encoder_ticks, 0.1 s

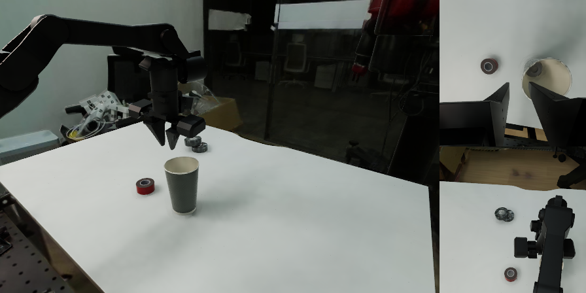R joints -9 133 129 -82 -8 -15, 460 -52 179, 8 13 -99, 10 -99 -12, 27. Camera 78 -471 432, 75 51 -43, 57 -82 1
1941,3566,3512,1112,1957,1879,27

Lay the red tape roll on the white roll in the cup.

1941,3565,3512,1112,1957,1879,27
